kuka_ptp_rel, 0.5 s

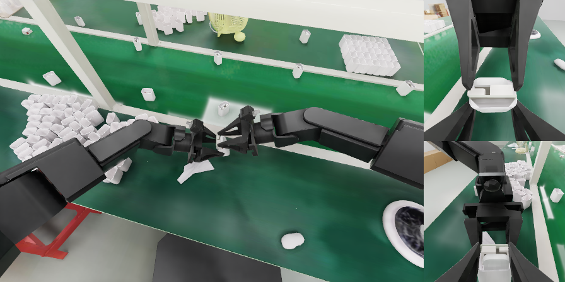R joints -43 34 75 -83 -39 38 -2, 481 0 144, 1 94 -34, 100 -1 1, 34. L joints 32 -27 -58 71 20 -50 13, 481 3 97, 0 -97 -26, -100 0 0, 42. Torso joints 40. Base. Camera 218 24 593, 50 1 -87, 1 -100 0

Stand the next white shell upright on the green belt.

R: PTP_REL {A1 0.00, A2 -0.13, A3 0.24, A4 0.36, A5 0.00, A6 0.52, A7 -0.11}
R: GRIP(55.3)
L: PTP_REL {A1 0.00, A2 0.00, A3 0.00, A4 -0.02, A5 0.00, A6 0.00, A7 -0.05}
L: GRIP(29.5)
